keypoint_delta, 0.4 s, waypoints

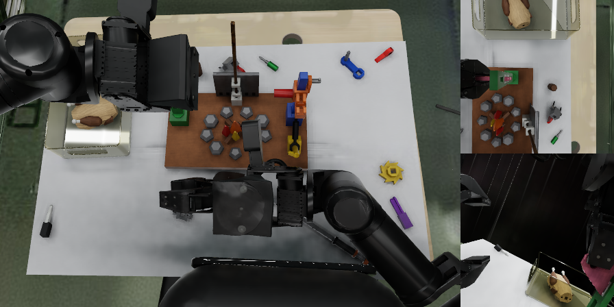R -148 682 134, -100 6 5, 8 89 44, 68. L -155 638 291, 2 98 22, 100 -1 -4, 6. Camera 821, -6 96 29, 100 6 0

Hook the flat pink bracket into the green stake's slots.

R499499500500496498501504502 L499505501495501500507501500
